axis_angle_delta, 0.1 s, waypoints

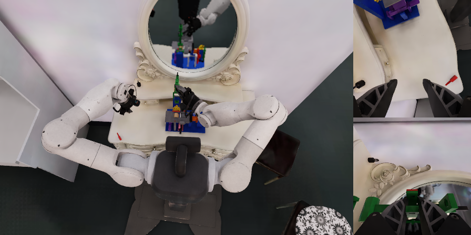R 484 40 309, 69 72 -1, 2 0 100, 14. L 388 290 231, 19 -10 -98, -94 28 -22, 43. Camera -199 12 1242, 47 2 -88, 6 -100 1

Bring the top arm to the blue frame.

right position: -0.1 0.1 -0.6; rotation: -0.02 0.65 0.76 0.4; gripper: 0.0
left position: 0.0 0.0 0.0; rotation: 0.12 0.93 -0.36 0.3; gripper: 4.3
